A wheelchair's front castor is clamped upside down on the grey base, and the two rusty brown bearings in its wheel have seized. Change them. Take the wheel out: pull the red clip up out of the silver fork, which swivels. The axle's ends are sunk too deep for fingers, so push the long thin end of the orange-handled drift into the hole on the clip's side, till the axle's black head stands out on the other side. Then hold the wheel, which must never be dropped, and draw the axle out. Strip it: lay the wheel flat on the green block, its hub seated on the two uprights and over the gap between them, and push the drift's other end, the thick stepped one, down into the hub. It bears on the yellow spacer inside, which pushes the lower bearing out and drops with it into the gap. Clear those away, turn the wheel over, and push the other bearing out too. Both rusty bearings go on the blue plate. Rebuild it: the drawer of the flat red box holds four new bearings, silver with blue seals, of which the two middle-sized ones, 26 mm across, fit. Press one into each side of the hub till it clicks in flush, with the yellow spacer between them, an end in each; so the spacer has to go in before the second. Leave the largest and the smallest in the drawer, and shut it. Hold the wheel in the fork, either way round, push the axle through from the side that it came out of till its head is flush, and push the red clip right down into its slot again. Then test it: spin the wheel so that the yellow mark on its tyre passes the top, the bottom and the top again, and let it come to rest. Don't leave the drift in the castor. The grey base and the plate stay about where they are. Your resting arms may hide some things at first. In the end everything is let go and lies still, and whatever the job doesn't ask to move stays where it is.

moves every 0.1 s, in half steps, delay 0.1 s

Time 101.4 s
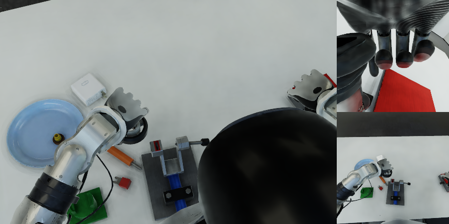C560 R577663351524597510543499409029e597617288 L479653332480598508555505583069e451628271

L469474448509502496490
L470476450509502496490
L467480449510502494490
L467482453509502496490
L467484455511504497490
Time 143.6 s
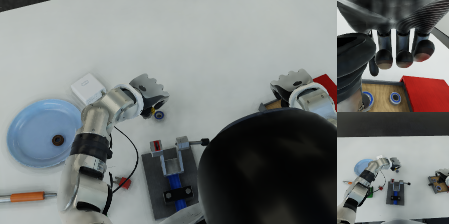C560 R564662351508600500513499401030e590630291 L493667351499600500564501577012e468629290

L517500505501506502491
L512504503
L507510504
L507512504
L507510504
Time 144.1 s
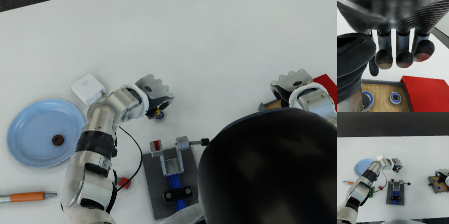C560 R564662351508600500513499401030e590630291 L496669351499600500565501576012e469629292

L505504504
L505500504
L505498504
L505498504
L505496504
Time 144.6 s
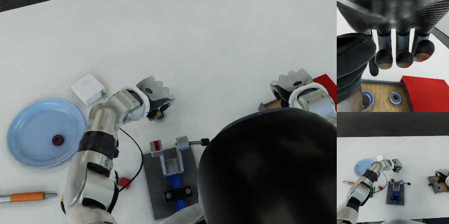C560 R564662351508600500513499401030e590630291 L496670351499600500565501576012e470629292

L505496504
L504498501
hold
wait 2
L500504500
L500510500
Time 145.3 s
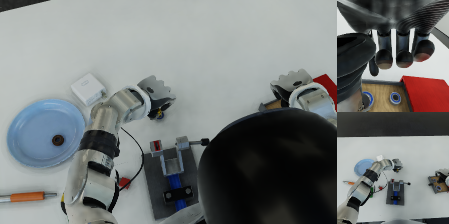C560 R564662351508600500513499401030e590630291 L497670352498600500566501575012e470629292

L500516500
L498516501
L498510501
L498506499
hold
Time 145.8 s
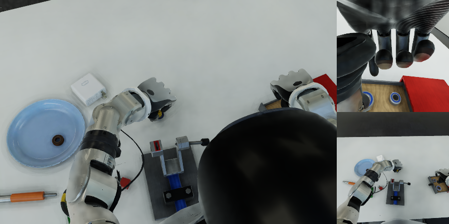C560 R564662351508600500513499401030e590630291 L497672352498600501566501575012e471629293

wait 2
L500504500
L500506500
L498504499500500500519
L498498499500500500519
L500498500500500500511
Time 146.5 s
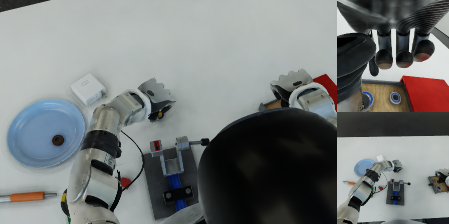C560 R564662351508600500513499401030e590630291 L497673352498600500566501575018e471629293

hold
hold
hold
L498476499
L500452500
L492432485
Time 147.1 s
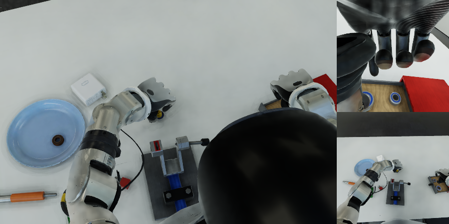C560 R564662351508600500513499401030e590630291 L496671352497600500566502575023e470629292

L481426470502498501500
L467418447506496502500
L460412435510496503500
L456426434510496503512
L459444439510498503512
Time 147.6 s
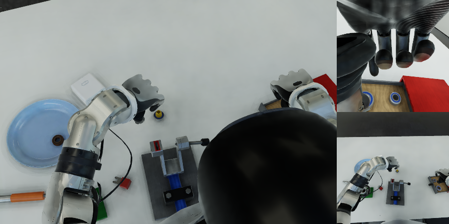C560 R564662351508600500513499401030e590630291 L489656342494600501564503577026e461632283

L462460444508498502507
L460472443506496502522
L457482440506496502521
L455486439505496504511
L455488439507496504523
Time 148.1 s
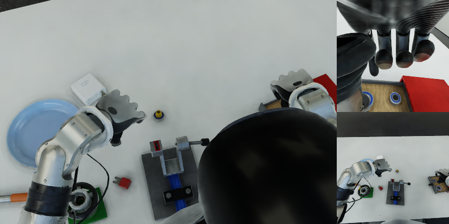C560 R564662351508600500513499401030e590630291 L479650328491599505562502579052e454632269

L455492439507496504521
L456494442507496504510
L454496443509496505511
L452500441509496505511
L452502443507496504506
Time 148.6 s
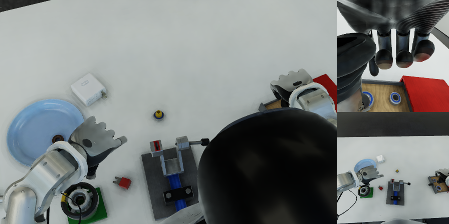C560 R564662351508600500513499401030e590630291 L469650314487599508559501581078e450630253

L461498460507498504500
L466502467505498505500
L467506468503498505500
L468512466
L471510471501496504500
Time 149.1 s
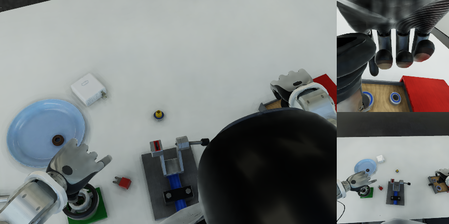C560 R564662351508600500513499401030e590630291 L463651305486598512559499581080e452628241

L475510476
L481508480
L483508481
L483510481499496502500
L483510481
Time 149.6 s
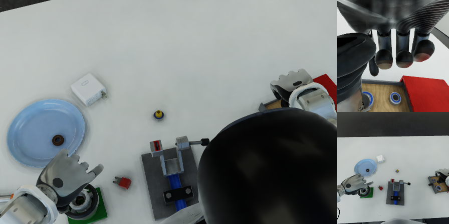C560 R564662351508600500513499401030e590630291 L459652301484598513558499581081e453628237

L483510481
L488508484
L491508487
L494506490
L494506492
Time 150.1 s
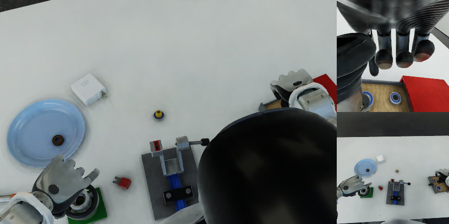C560 R564662351508600500513499401030e590630291 L458653299483598514558498582081e454628236

L494506492
L494506492
L495504495
L497502497
hold
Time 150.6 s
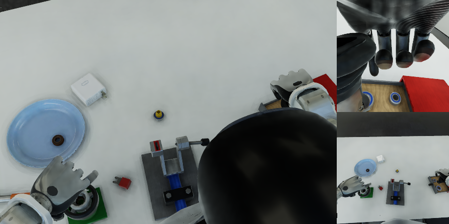C560 R564662351508600500513499401030e590630291 L457653299483598513557499582081e454628235

hold
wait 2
L501514498
L501524498
L501526498
L503524497
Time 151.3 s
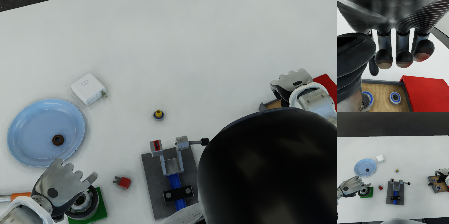C560 R564662351508600500513499401030e590630291 L457656298483598513556499583081e455629235

L504520499
L504518501
L504518501
L504518501
L504518501
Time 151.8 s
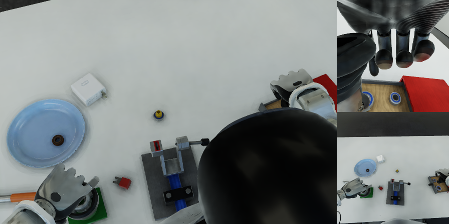C560 R564662351508600500513499401030e590630291 L457660298483598512556500583081e457631235

L504512501
L504506501
L506500502501500498470
L506498502501500498470
L506498502501500498484
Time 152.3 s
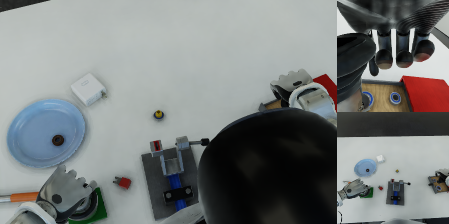C560 R564662351508600500513499401030e590630291 L457662298482598512556500583069e458632235

L506500502501500498484
L506500502501502498484
L506500502
L506500502
L504498501
L504498501
hold
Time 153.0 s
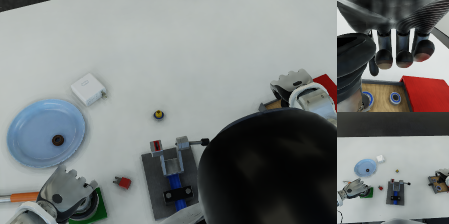C560 R564662351508600500513499401030e590630291 L457662298483598512556500583069e458632235

hold
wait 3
L499478502
L499456502
L515458527
L529472552
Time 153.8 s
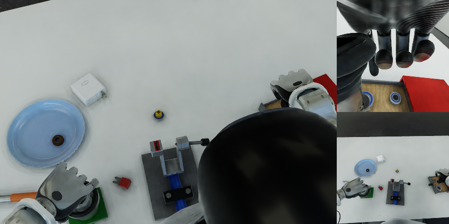C560 R564662351508600500513499401030e590630291 L458657299483598512558500582069e456631236

L526490541
L527504539498500499490
L532512548
L539512567
L522514539
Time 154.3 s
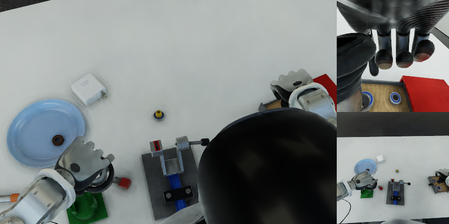C560 R564662351508600500513499401030e590630291 L466654310484598515560497580069e454633246

L522516539493498502490
L527516551
L537514567498500501490
L522516541
L522516541
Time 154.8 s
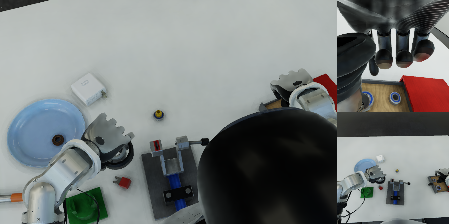C560 R564662351508600500513499401030e590630291 L474656322485598514561498579069e456637259

L527514553499498504490
L537512569499500504490
L521512545
L522512546499500504490
L528510556
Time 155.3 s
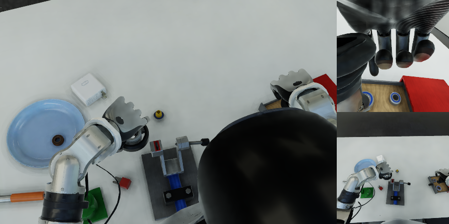C560 R564662351508600500513499401030e590630291 L481659332484598512562500579069e460638270

L540508572
L522510546499500504490
L520510541
L523506544
L525502551
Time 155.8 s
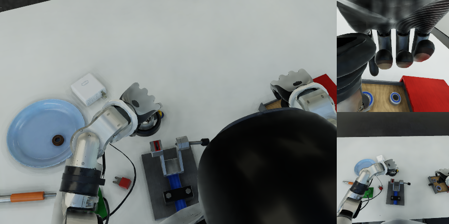C560 R564662351508600500513499401030e590630291 L487661343484598512563501578069e464637279

L519504543
L515502535501500502490
L513500529
L510502524
L509504519
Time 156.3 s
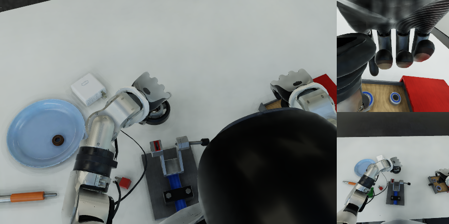C560 R564662351508600500513499401030e590630291 L492663350485598511563501578069e468634286

L507504519
L507504519505502504490
L507504519505502504490
L506500514
L505494512
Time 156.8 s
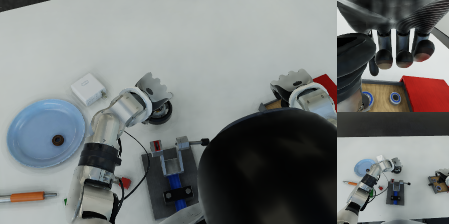C560 R564662351508600500513499401030e590630291 L493666351485598511563502577069e470634287

L503490511
L503488511
L503488511
L502492507
L501496504
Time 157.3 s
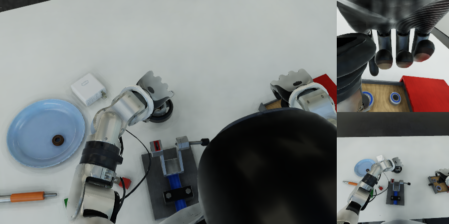C560 R564662351508600500513499401030e590630291 L493666352484598512564501577069e470633288

L501498502
L501498502
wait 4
L500510500
L500518500
L500516500
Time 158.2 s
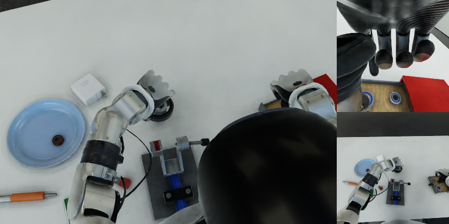C560 R564662351508600500513499401030e590630291 L493666353483598513564500577069e470633288

L501516498
L501518498
L501520498
L499522496
L496526491495500503490
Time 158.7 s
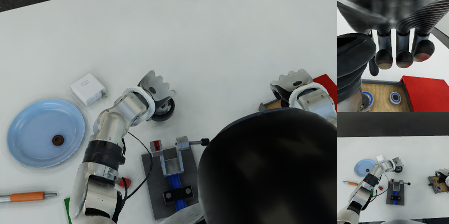C560 R564662351508600500513499401030e590630291 L494667354485598516564497577069e471633289

L495530488493500504490
L494534486491498504490
L494532486491498504490
L492530483490498506490
L493530481488500505490
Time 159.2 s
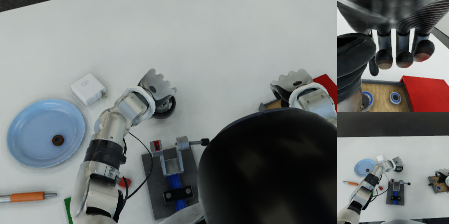C560 R564662351508600500513499401030e590630291 L495667356486597519564494577069e471633289

L493530481488500505490
L493530481488500505490
L493528481488498505490
L493528481488498505490
L493528481488498505490
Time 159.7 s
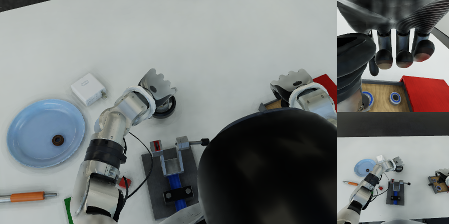C560 R564662351508600500513499401030e590630291 L495667356486597519564494577069e472633289

L493530479489500503490
L493530479489500503490
L496520486493500504490
L496514491495500503490
L498506493496500501490
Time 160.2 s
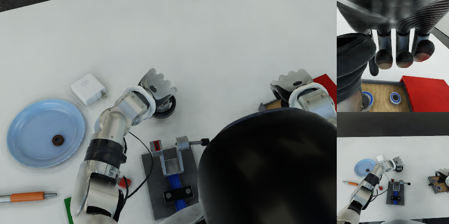C560 R564662351508600500513499401030e590630291 L495667356486597519564495577069e471633289

L499500498498500501490
L497484495
L495466495
L483460470
L468468450501498498490
L469476448
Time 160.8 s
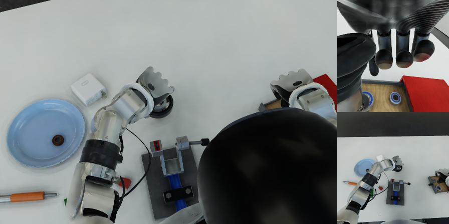C560 R564662351508600500513499401030e590630291 L492664353483597516563498577069e469633287

L471476446501498496490
L465480440
L459484432
L473484455501500498490
L475484456
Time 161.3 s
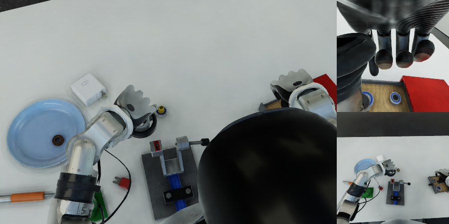C560 R564662351508600500513499401030e590630291 L484661340484598515562498579069e462637275

L466488445501498498490
L455490429498496499490
L472488453
L471486455
L464490444500498500490
